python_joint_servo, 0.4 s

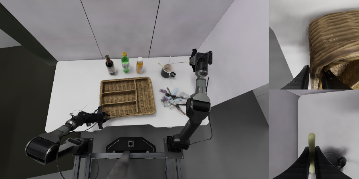R joints -11 121 -117 -8 62 79, 517 -448 226, 46 -21 -86, -89 -6 -46, 6. L joints -21 81 -19 -68 28 -52, 175 140 68, 15 -52 -84, 99 7 13, 17. Camera 29 -39 1012, 35 -1 -94, -2 -100 1
right.servo_j([-0.195, 2.112, -2.044, -0.144, 1.081, 1.375])
right.gripper.move(0.006)
left.servo_j([-0.375, 1.407, -0.340, -1.181, 0.491, -0.902])
left.gripper.move(0.017)

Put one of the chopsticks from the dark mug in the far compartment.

right.servo_j([-0.094, 2.073, -1.944, -0.148, 1.084, 1.471])
right.gripper.move(0.000)
left.gripper.move(0.008)
